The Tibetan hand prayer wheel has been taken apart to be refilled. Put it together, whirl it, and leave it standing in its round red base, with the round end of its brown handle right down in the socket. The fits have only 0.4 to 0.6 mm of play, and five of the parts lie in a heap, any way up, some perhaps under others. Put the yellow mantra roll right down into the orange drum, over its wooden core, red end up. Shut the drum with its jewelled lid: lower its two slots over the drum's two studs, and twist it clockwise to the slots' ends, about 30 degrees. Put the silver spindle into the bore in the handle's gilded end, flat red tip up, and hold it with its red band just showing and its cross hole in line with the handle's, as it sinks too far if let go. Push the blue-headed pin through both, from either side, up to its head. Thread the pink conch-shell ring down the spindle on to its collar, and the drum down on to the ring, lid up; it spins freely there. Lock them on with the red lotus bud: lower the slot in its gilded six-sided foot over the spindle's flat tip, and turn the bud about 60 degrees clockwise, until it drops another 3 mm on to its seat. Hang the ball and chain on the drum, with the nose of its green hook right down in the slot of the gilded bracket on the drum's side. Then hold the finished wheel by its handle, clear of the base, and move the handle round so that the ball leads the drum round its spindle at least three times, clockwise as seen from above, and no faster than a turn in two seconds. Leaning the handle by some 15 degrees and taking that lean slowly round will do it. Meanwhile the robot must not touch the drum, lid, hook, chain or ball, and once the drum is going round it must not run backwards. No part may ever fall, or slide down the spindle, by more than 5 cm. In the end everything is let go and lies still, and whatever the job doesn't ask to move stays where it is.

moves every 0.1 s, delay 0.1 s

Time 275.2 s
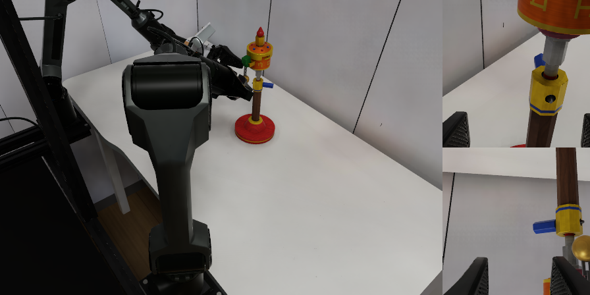C543 R516616423559564549435503576033 L517627462592521468468495405059

R497518480494500509500 L510521490
R495516482495500509500 L508521490502500499500
R494514483495499509500 L508522490502500499500
R493514483495499509500 L508525489502500499500
R494513485496499508500 L507522490
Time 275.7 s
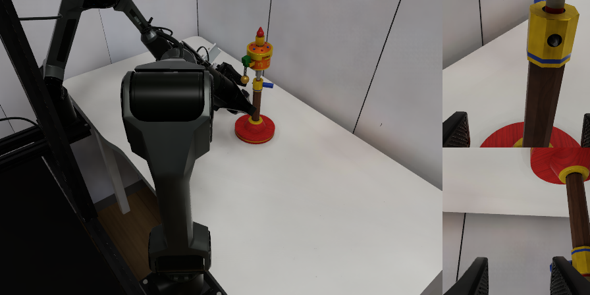C543 R516621415551574543435501576033 L520641459592524470469498405059

R495509490498500506500 L505517491502500499500
R496506494499500504500 L505512492
R497504497 L504508492501500498500
R497504498 L503506493501500498500
R497503498 L503504493
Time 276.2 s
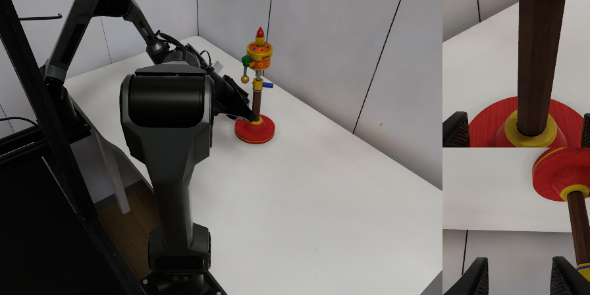C543 R515623413548577541435500576033 L521650458592527471470500405059

R497503497 L503503493
R498503498 L503503493500501498500
R499502499 L503503493501501499500
L503501494
L503499494
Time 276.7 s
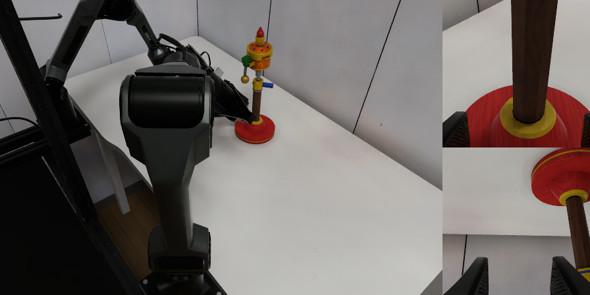C543 R514624412547578541435499576033 L521654457592528472471501404059

L502497495
L502496495
L502495496
L502495496
L502495496
L502496496
L502496497
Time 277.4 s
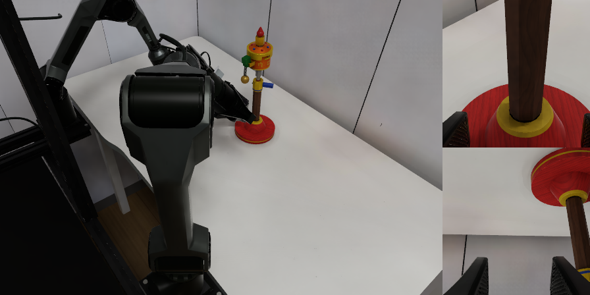C543 R514624412547578541435499576033 L521654456592528472470502405059

L501497499
L501498500
hold
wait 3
L507502498500499500492
L513504497500499500492
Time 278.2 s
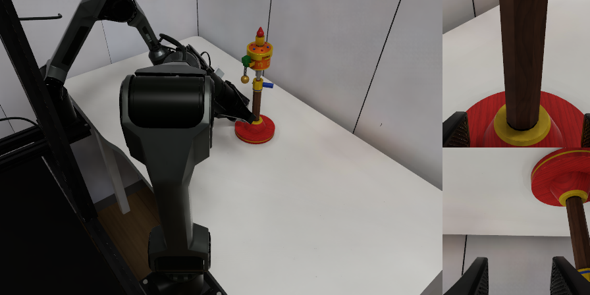C543 R514624412547578541435499576033 L522653455592527472470502405057

L513505497500499501489
L511508497500499502493
L509509498
L509508498
L508507498
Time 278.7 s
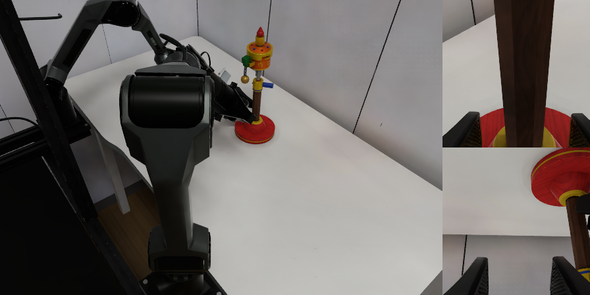C543 R514624412547578541435499576033 L527654454593525472470503405046

L506506499
L505507499
L506507499
L507507499
L504506499
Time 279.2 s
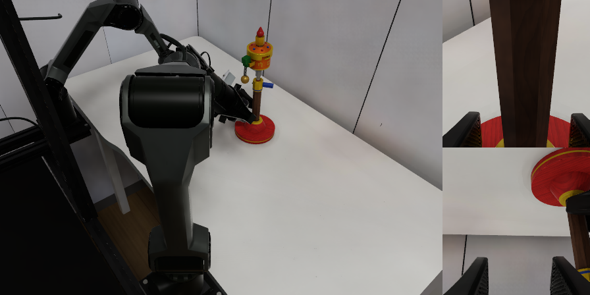C543 R514624412547578541435499576033 L530655453593525472470503405046

L501505500
L500505500
L500505501
L500505501
L499505501
L499504500
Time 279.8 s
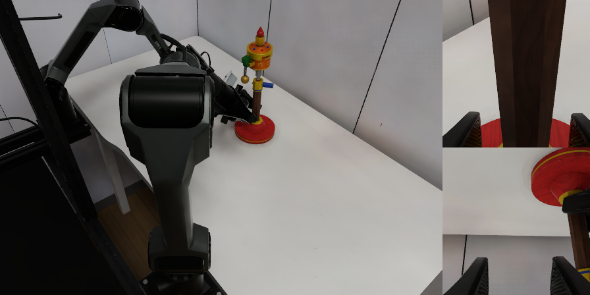C543 R514624412547578541435499576033 L531655453592526472471503404046

L500503500
hold
hold
hold
hold
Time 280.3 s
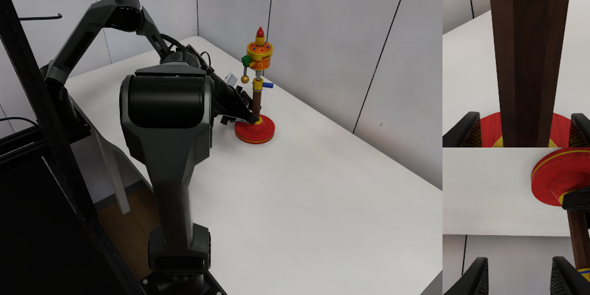C543 R514624412547578541435499576033 L531656453592527473471502404046

hold
L500499500500500499490
L500499500500500499490
L500499500500500499481
L500499500500500499481
L500499500500500499481
L500499500500500499485
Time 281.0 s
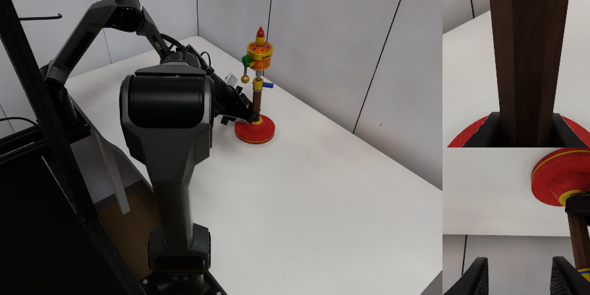C543 R514624412547578541435499576033 L531657453592527473471502404022

L500499500500500499490
L500499500500500500490
L500499500500500500490
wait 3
L500497501
L500495502499500500490
L500494503
L501493503
L501493503
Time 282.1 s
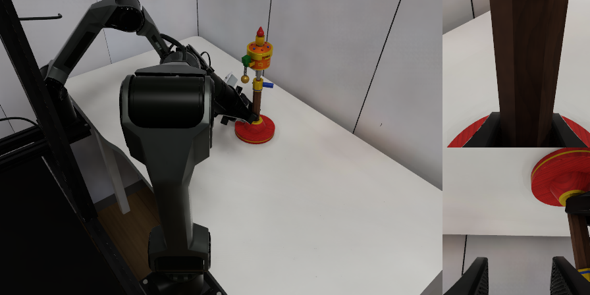C543 R514624412547578541435499576033 L531657453592527473471501404022

L500493503
L500493503
L501493502
L501493502
L501493502
L500494501
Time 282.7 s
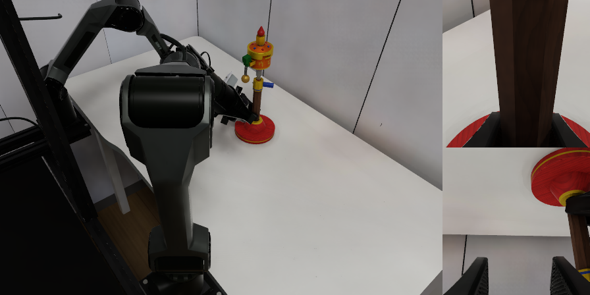C543 R514624412547578541435499576033 L531657453592528473472500404022

L500494501
L501494501
L501494500
L501495500
L501495501
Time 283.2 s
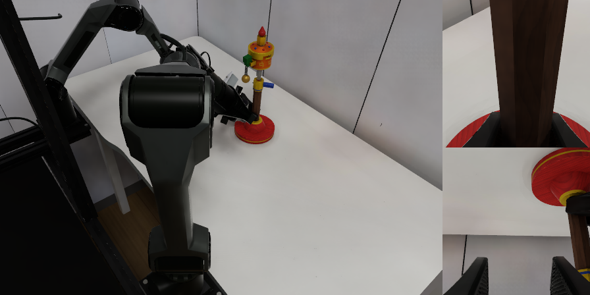C543 R514624412547578541435499576033 L531656453592529472471501404022

L501495500
L501495501
L501496500
L501496500
L501497500
L501498500
L501498500
L501498500
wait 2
L500496500
L499494499
L499490499
L500488499
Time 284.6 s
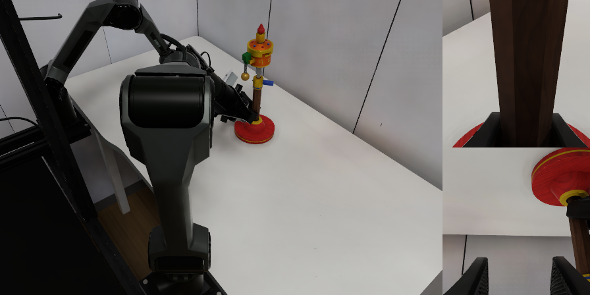C543 R514624412547578541435499576033 L531654453592528472471501404022

L500488499
L500489499
L500488498
L500488498
L502490498
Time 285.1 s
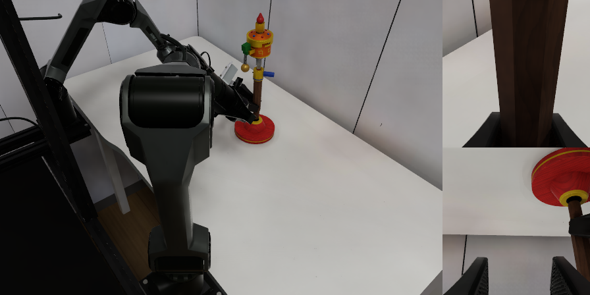C543 R514624412547578541435499576033 L531648453593526473471501404022

L503492498
L511492498
L520488498500501502490
L528484498
L531483497
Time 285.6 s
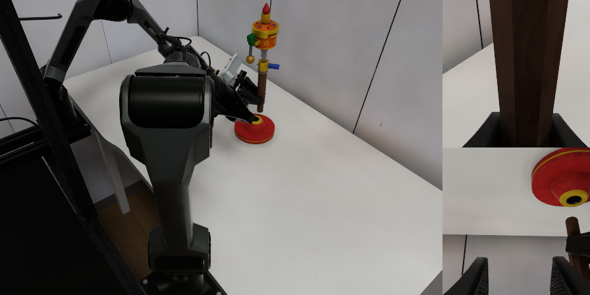C543 R514624412547578541435499576033 L535642455593526473472501404022

L527489496
L521496496500500504490
L514503496500500504490
L509505497500500503490
L505506497
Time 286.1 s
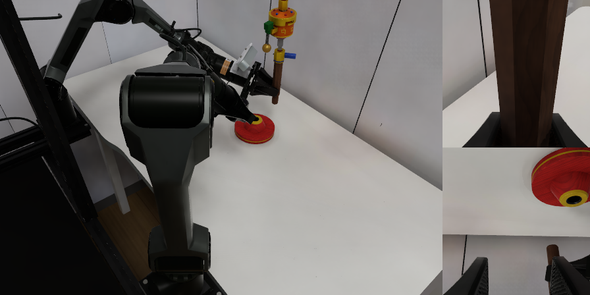C543 R514624412547578541435499576033 L544636455592526472471500404022

L504506497
L504505497
L504504497
L504504498
L503504498
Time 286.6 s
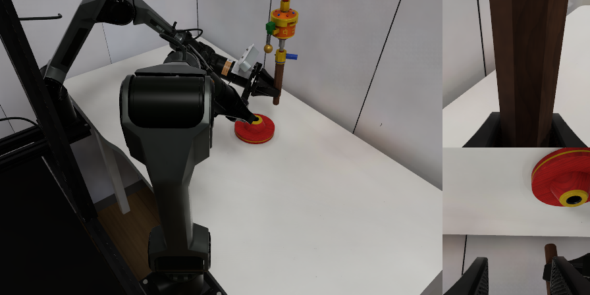C543 R514624412547578541435499576033 L545637454592526472471500404022

L502503499
L502501499
hold
L501498500
L501498500
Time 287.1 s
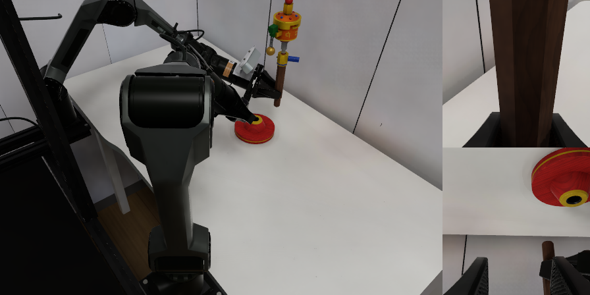C543 R514624412547578541435499576033 L545638454592528472471500404022

L501498500
L502496501501500498490
L502495501502500496490
L502492501504500493490
L502490502505499490490
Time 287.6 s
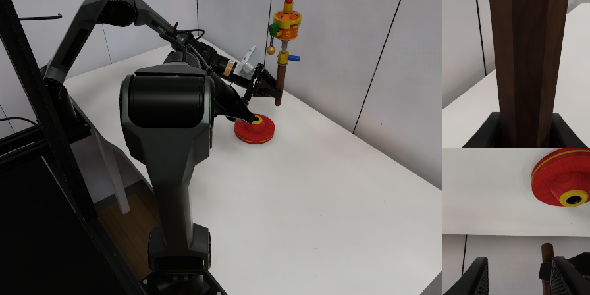C543 R514624412547578541435499576033 L546637454592527473471501404022

L502487501505499489490
L501488500504500489490
L501490500504500490490
L500491500503500490490
L499492501503499491490
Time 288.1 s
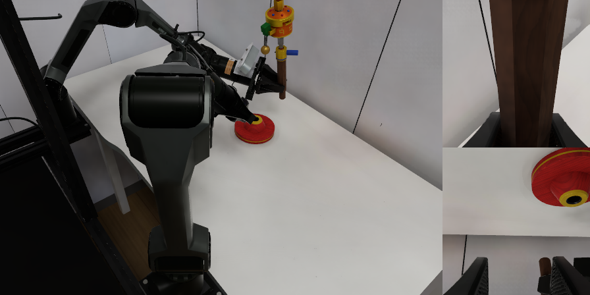C543 R514624412547578541435499576033 L547632455595516474472514405022

L499493501502499491490
L499496501501499494490
L498499500499500497490
L498501500
L498502500
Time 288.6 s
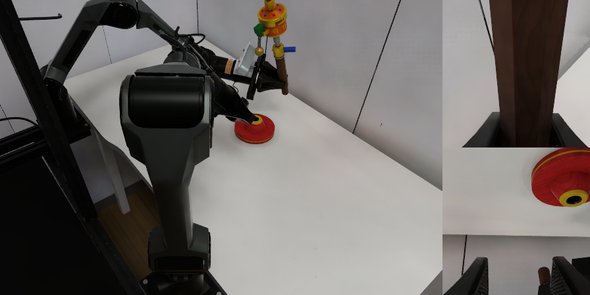C543 R514624412547578541435499576033 L548629455596508475474521406022

L498503500
L498503500
L498502500
L499502501
hold
hold
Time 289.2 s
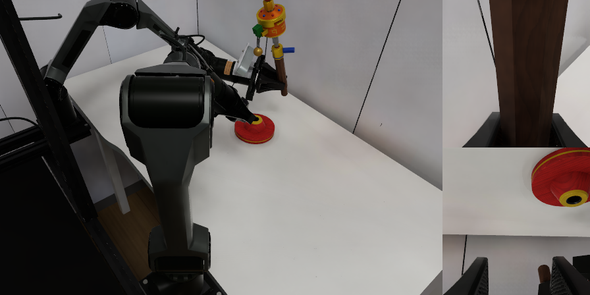C543 R514624412547578541435499576033 L547630454596508474473520406022

hold
hold
hold
hold
hold
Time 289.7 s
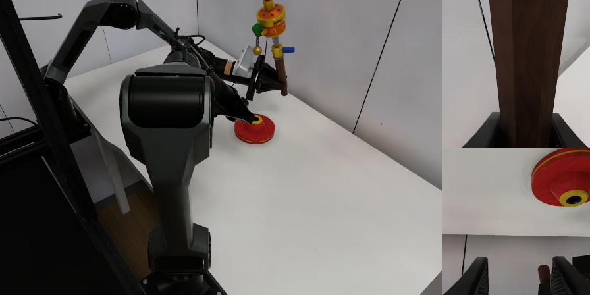C543 R514624412547578541435499576033 L547630454596508475473519405022

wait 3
L500499500498500499490
L500497500496500499490
L499495501493501498490
L499494501492501498490
L499494500490501498490
L499495499489502499490
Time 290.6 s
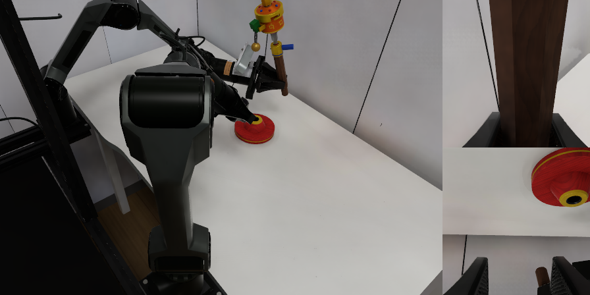C543 R514624412547578541435499576033 L547628454596504473473512405022

L499497499487502501490
L499499499486503503490
L500502498486503506490
L500505497488503509490
L499509496491503511490
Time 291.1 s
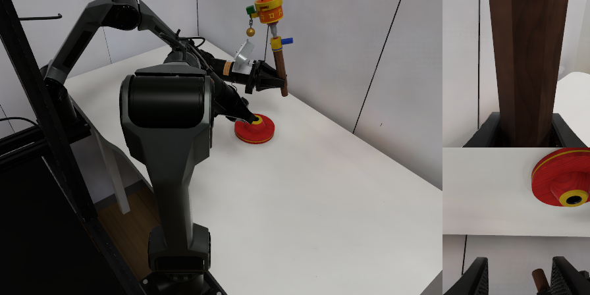C543 R514624412547578541435499576033 L547628453596501471471490405022

L499512496494503513490
L499514496497503515490
L498514496500504516490
L497514498505504516490
L497513499508504515490
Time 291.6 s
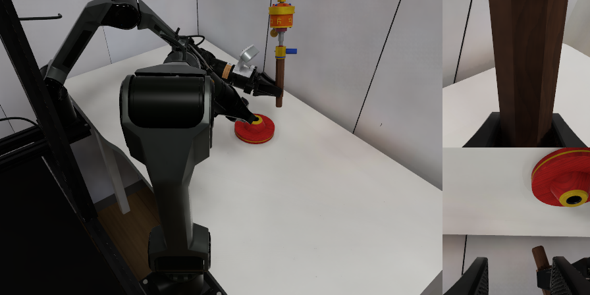C543 R514624412547578541435499576033 L545636452593518467473468409022

L496513499512504514490
L496513500515504513490
L496511504518504510490
L497509506521504508490
L498506508523503505490
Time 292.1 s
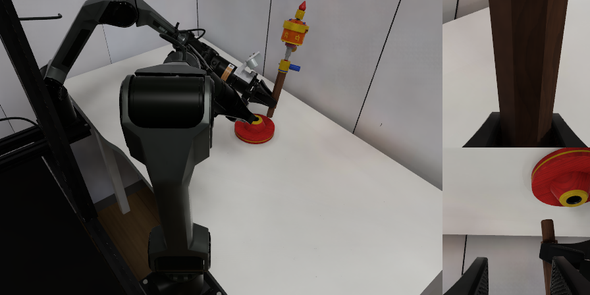C543 R514624412547578541435499576033 L542645451584541465476469408022

L500503509524503503490
L502499510525503500490
L504495511525503497490
L506490512525503493490
L508486512524503490490
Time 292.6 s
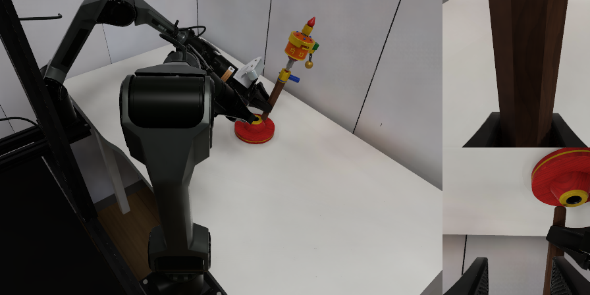C543 R514624412547578541435499576033 L540650454580554472473490404022

L510482510522503487490
L510480508519502486490
L510477507515501484490
L510475505512501483490
L510472502508501481490
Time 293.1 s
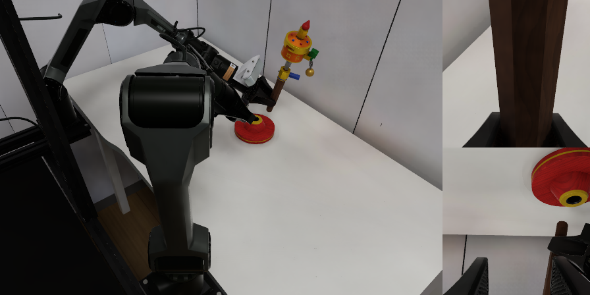C543 R514624412547578541435499576033 L543647457587546481470517406022

L510468499505502480490
L508468497500503480490
L506470496497503481490
L504474495493503483490
L503476496490502485490
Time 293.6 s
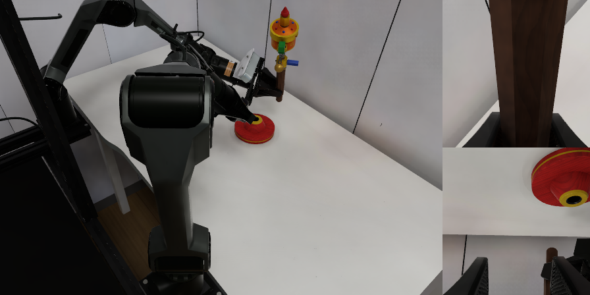C543 R514624412547578541435499576033 L547636456595524478472526407022

L501479497487502487490
L500481498486502490490
L500485498486502493490
L499489499486502496490
L500493499488502498490
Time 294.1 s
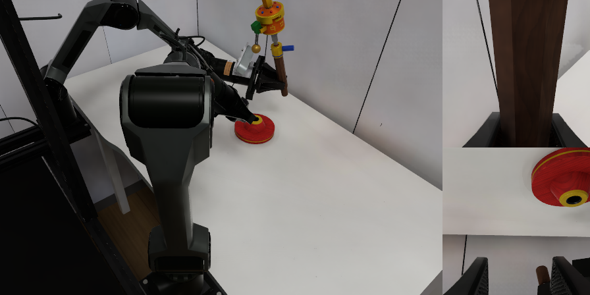C543 R514624412547578541435499576033 L547629454596505473473513405022

L500495499490502499490
L500497500493501500490
L500497500495501501490
L501498500497501500490
L501498500
